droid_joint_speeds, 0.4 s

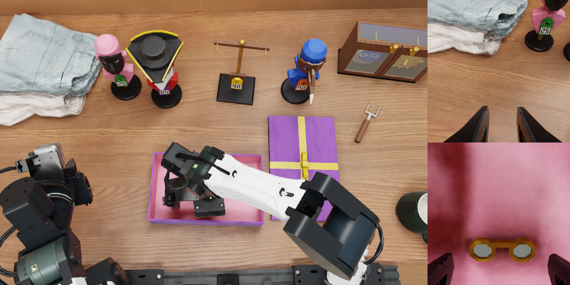R joints 56 112 73 -50 -1 -39, 199 42 34, 0 2 -100, 100 7 0, 68. L joints 25 34 33 -34 12 8, 234 320 204, 81 15 -57, 19 -98 1, 22. Camera 34 33 899, 33 -1 -94, -2 -100 0

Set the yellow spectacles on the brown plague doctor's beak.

[0.00, 0.05, -0.04, 0.09, 0.00, 0.00, 0.24, 0.00, 0.00, 0.00, 0.00, 0.00, 0.00, 0.76]
